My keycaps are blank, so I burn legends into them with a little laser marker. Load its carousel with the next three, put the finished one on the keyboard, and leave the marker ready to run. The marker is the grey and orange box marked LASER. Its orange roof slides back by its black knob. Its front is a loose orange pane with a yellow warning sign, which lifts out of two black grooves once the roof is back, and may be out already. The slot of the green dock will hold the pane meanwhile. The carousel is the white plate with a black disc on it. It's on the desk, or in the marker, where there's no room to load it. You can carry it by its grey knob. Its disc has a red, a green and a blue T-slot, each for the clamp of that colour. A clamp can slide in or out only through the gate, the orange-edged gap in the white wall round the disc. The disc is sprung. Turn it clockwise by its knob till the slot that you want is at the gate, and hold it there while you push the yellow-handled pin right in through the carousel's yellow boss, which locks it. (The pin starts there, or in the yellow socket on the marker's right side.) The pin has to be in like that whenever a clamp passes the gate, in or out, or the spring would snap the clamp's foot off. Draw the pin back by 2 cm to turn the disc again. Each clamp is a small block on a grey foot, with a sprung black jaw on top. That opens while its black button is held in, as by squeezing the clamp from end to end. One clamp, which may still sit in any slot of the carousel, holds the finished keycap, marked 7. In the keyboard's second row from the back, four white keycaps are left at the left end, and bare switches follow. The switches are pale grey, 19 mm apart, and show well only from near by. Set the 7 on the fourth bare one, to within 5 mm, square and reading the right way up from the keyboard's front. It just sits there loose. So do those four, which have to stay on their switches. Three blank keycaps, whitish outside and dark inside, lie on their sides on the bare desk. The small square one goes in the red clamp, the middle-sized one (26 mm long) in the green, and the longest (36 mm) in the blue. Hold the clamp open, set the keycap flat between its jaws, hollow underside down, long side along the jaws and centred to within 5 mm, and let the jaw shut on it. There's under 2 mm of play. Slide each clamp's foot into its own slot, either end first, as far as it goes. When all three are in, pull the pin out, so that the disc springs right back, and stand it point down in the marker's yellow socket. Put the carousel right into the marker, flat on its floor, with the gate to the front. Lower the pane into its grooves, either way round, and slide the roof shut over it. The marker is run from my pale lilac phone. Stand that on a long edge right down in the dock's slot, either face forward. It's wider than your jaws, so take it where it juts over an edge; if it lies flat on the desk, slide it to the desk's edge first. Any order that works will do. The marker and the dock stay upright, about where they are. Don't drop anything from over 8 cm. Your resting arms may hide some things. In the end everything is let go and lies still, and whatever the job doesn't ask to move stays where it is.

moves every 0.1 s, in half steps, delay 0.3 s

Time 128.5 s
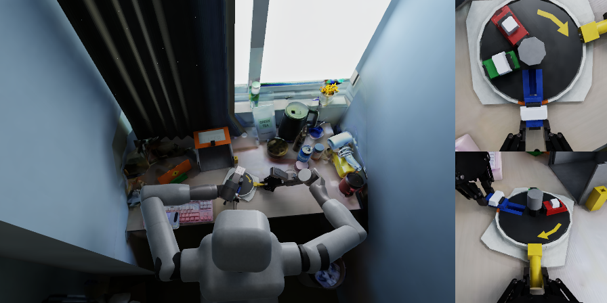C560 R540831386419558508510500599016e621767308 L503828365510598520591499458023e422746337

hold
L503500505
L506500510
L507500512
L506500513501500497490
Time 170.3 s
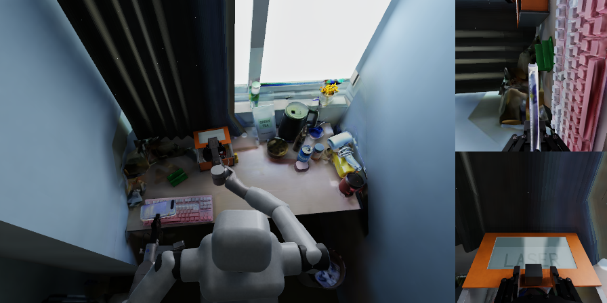C560 R476806442484534593599500517040e550775333 L412810342496518598504598482012e406747218

R501498502502500499494 L530470613476478484490
R500498500502500499494 L532470612473486484490
R504500481500500500504 L528466610474492485490
R508500460 L526464606475496487490
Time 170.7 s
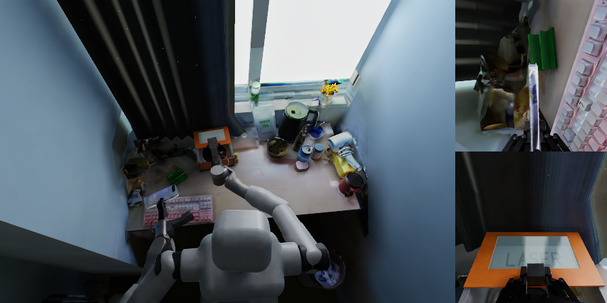C560 R475806441484534593598500517024e551774334 L415809363475544586522589460012e403763232

R508500445 L519468602473500486490
R510500440 L517468603471504487490e484504663
R510500437 L511466601468502487490e500492658
R510500437e539518487 L515470599466502483490
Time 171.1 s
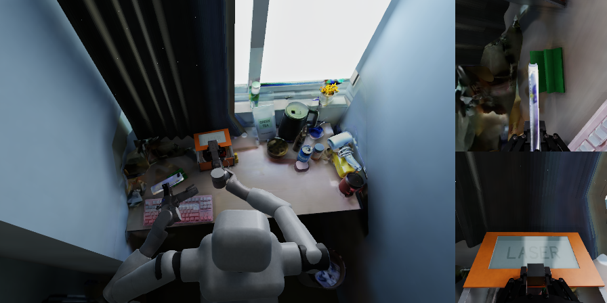C560 R476806436484534593598500517024e554776333 L420807379478564574533576444012e395773260

R508500445e531514490 L505470577472500485490
R506500454 L502476553473496484490
R505500466 L501488528476494484490e483428567
R503500475 L490488518478494488490
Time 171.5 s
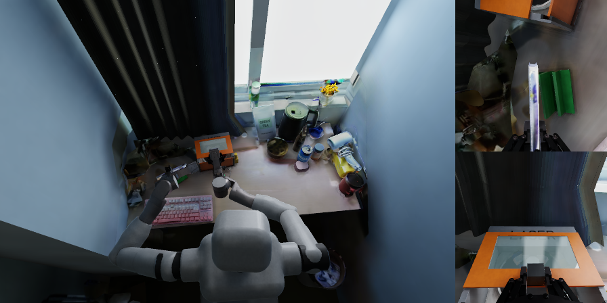C560 R478806425484534593599500517024e561781330 L423804396487582555539555426012e393770289

R502500477 L487490510478492488490
R502500477 L490492504476492484490
R500500486 L488492500474490485490
R499500494 L486492497474490485490
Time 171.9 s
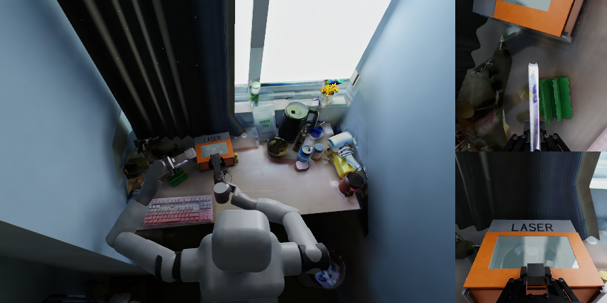C560 R479806418484534593598500517024e564783328 L425802401497592539547536419012e392759303

L486492497473490484490
L486492497473490484490
L484502501483492492490
L488514503491494496490
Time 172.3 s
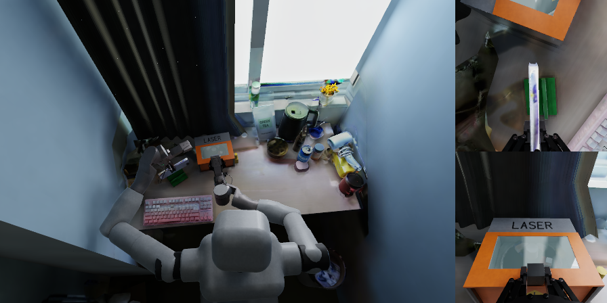C560 R480806417484534593598500517024e565783327 L425802399509597521555513418012e391746310

Re499506494 L497516499494498499490e501488506
Re499506494 L499508498e499486503
L496498500
hold
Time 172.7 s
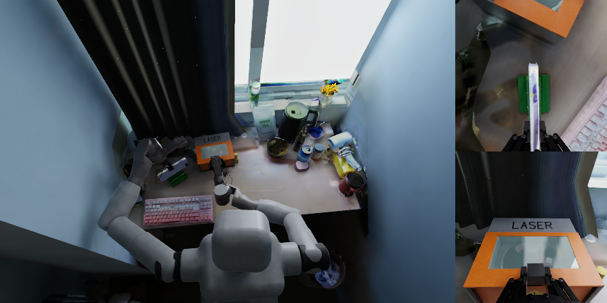C560 R480806417484534593598500517024e565783327 L423803399515598511560500420012e391739313

hold
hold
hold
R499500498500500500520 L502516499499498498490
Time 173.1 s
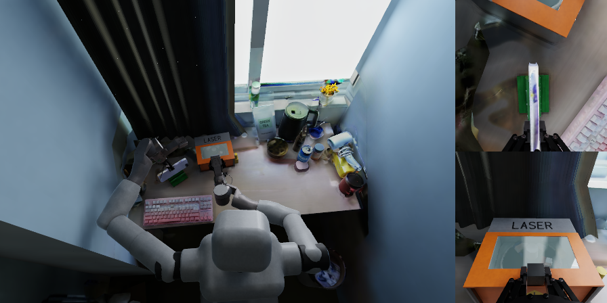C560 R480806417484534593598500517024e565784326 L423803399514598510559500420012e391738314

R497500499500500500520 L503532498
R496502498498498501515 L502540496
R496502498 L502536499
L501530502e498492501
L501526502e498486501
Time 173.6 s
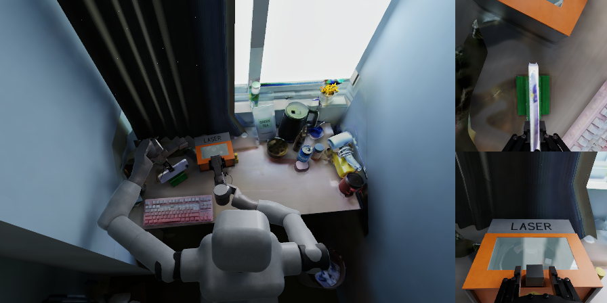C560 R480806417484534593599500517042e565784326 L423807399514598510560499420012e392739314

R504486481 L494522501
R507468462 L493526497
R520470438500486500500 L501524497
R535482424497474499500e592522459 L502524499
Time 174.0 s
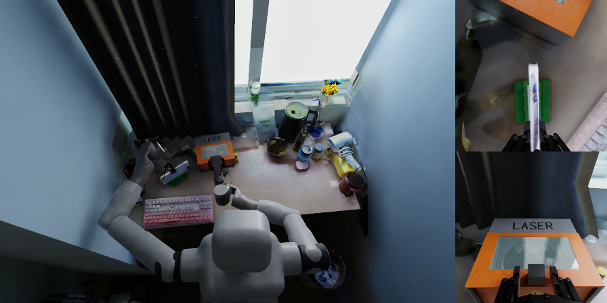C560 R480805416483534593598500518043e566784326 L424812399515598510560499420012e392739314

R559500416495464496500e633512448 L503514501
R565506412494456499500 L502508499e498488501
R560508434496466498500 L501506497e498484501
R546506453498478497500 L497506495
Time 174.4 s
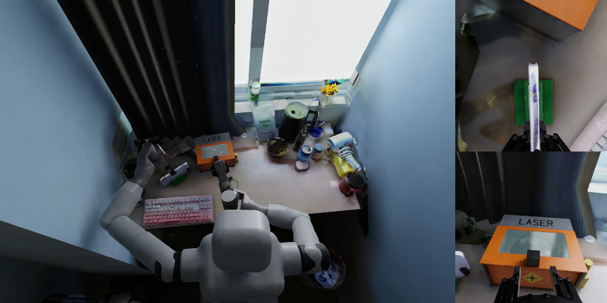C560 R484800403471535589595500531043e578786322 L423816399515598510560499420012e392740314

R519502474497488499500 L497506495
R509504492 L498506497
Re499506491 L498506497
L498506497
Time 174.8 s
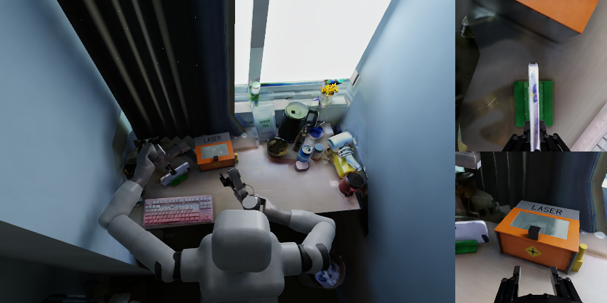C560 R493801391453537580586500550043e600782316 L424816400515598511560499420012e392738315

L498506497
L498506497
L498506497
L498506497
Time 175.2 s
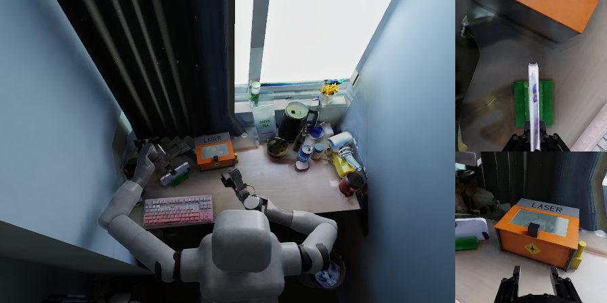C560 R494801391453538580586500551043e601782314 L424816400515598511560499420012e392738315

L499504498500500500527
L500502500500500500527
L500500500500500500522
L501496502500500500505
L497476499
L494458499
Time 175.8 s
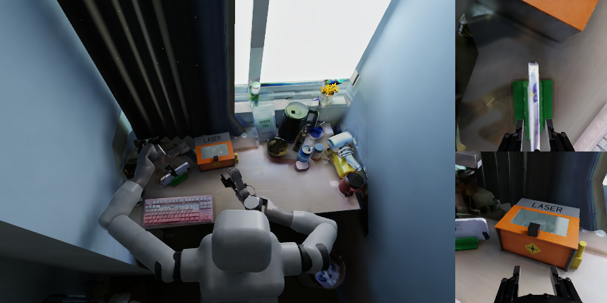C560 R494801391453538580586500551043e601782314 L423817399515598510560499420036e392738314

L495438503
L497430502
L499436503e495454496
L500448504e496456498
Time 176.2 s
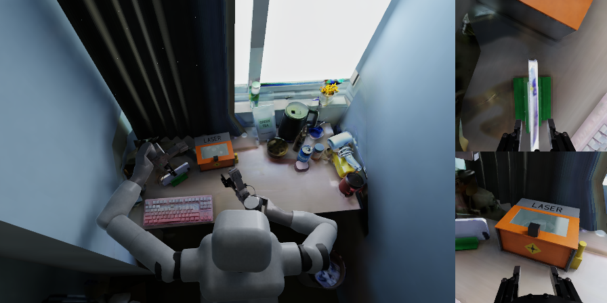C560 R494801391453538580586500551043e601782314 L423812398515598509560498420037e391736314

L498472504
L499488503
L503496501
L503496501
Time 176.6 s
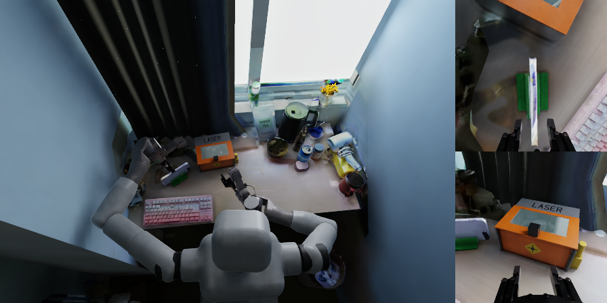C560 R494801391453538580586500551043e601782314 L422802399515598510560499420037e391730314

L503496501
L503496501
hold
hold
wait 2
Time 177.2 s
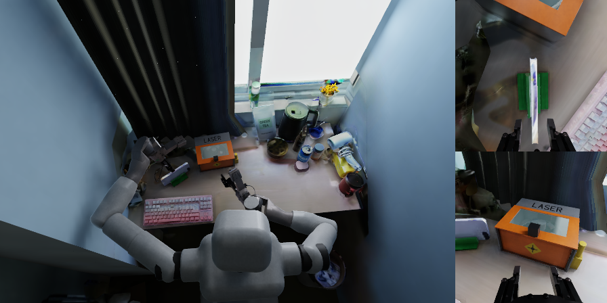C560 R494801391453538580586500551043e601782314 L422801399515598510560499420037e391729314

hold
hold
hold
hold
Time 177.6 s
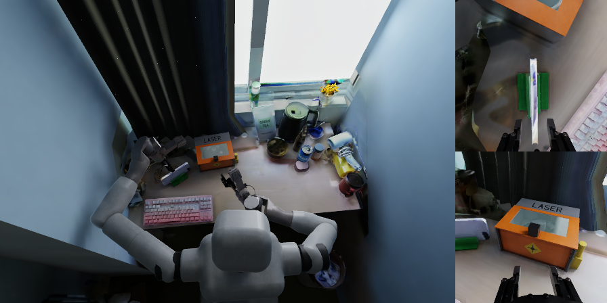C560 R494801391453538580586500551043e601782314 L422801399515598510560499420037e391729314

hold
hold
hold
hold
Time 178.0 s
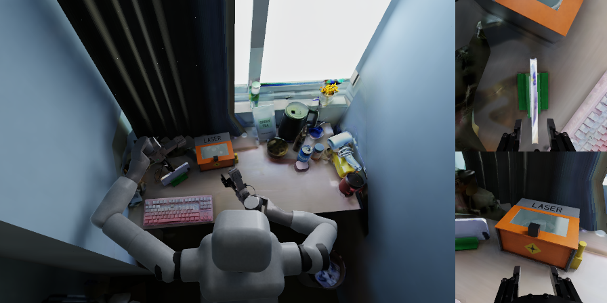C560 R494801391453538580586500551043e601782314 L422801399515598510560499420037e391729314

hold
hold
hold
hold
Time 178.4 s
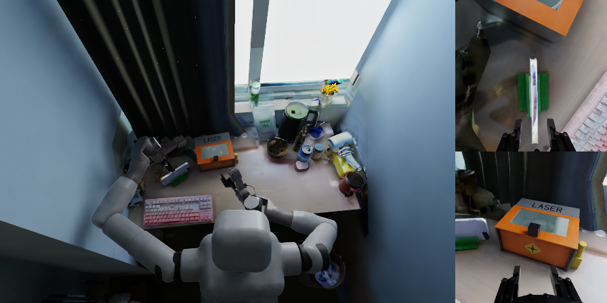C560 R494801391453538580586500551043e601782314 L422801399515598510560499420037e391729314

done
